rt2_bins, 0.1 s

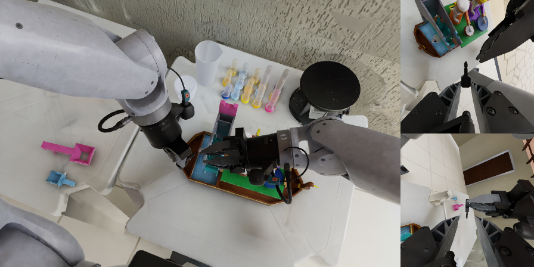R 281 62 324, -31 90 -30, 20 37 91, 28. L 246 117 318, -24 -35 -90, -44 -79 42, 17. Camera 100 12 897, 37 13 -92, 34 -94 0

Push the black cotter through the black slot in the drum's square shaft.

0 127 132 127 128 128 128 171 128 128 128 128 128 128 255
